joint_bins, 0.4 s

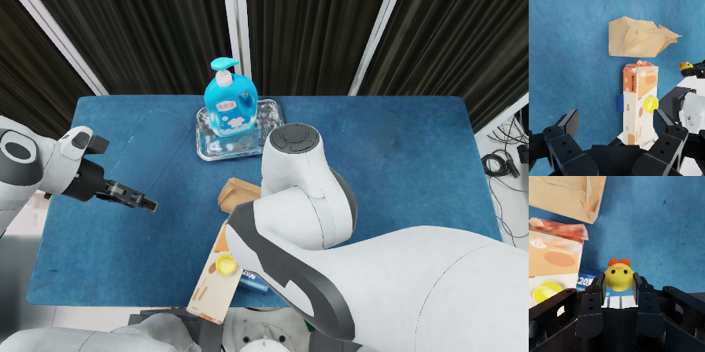R joints 24 -9 17 -154 15 133 -20, 257 3 138, -24 0 -97, 6 -100 -1, 29. L joints 1 -21 32 -158 -21 115 10, 283 302 186, -8 -62 -78, -19 -76 62, 82. Camera 117 19 863, 36 5 -93, 11 -99 -1

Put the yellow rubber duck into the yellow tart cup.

143 151 152 146 139 143 183 0 128 128 128 128 128 128 128 248
